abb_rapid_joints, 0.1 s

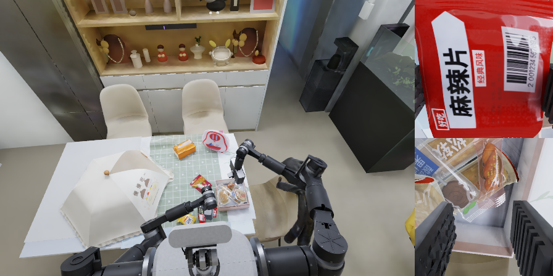R joints -24 70 21 -74 67 93 -51, 539 -219 135, -1 5 -100, 98 18 0, 31. L joints 45 112 -22 -75 -38 105 -156, 361 -48 87, -2 -7 -100, 98 -21 0, 63. Camera -103 -16 1342, 64 -4 -77, -9 -100 -2
T_ROB_R: MoveAbsJ [-24.1,70.0,21.1,-74.1,66.7,93.1,-51.3], vmax, fine, tool0;
T_ROB_R: g_MoveTo 31.2;
T_ROB_L: MoveAbsJ [44.5,112.0,-22.5,-74.5,-37.8,105.1,-156.3], vmax, fine, tool0;
T_ROB_L: g_MoveTo 62.7;

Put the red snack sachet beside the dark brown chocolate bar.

T_ROB_R: MoveAbsJ [-24.6,69.7,21.0,-74.7,66.6,92.6,-50.8], vmax, fine, tool0;
T_ROB_R: g_MoveTo 30.6;
T_ROB_L: MoveAbsJ [45.4,113.0,-22.5,-74.5,-37.2,105.0,-157.1], vmax, fine, tool0;
T_ROB_L: g_MoveTo 60.0;
